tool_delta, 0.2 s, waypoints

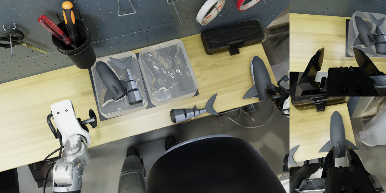R 412 767 184, -8 79 61, 99 0 14, 28. L -195 711 100, -21 74 64, 95 2 30, 74. Camera 839, 0 98 21, 100 0 0

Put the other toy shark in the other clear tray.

R499496502501500499472 L500500500500500500501
